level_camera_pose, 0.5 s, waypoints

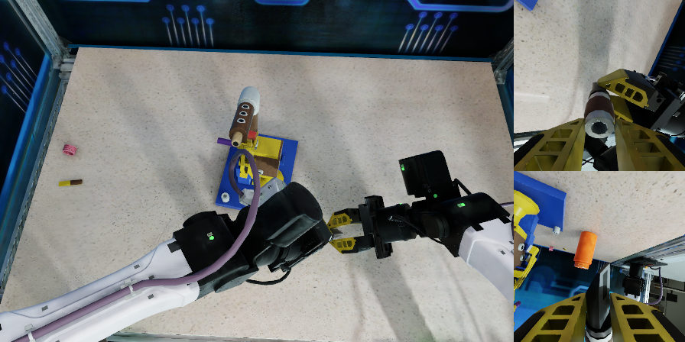R 140 678 197, -81 59 1, 15 22 -96, 18. L 94 627 177, 59 76 28, 67 -65 35, 23. Camera 826, 1 90 43, 100 -1 0
R535669299419559501515522404018 L524657294559576528567435535023

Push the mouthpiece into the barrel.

R533667300419558495521521405000 L523659295556577529568437537000
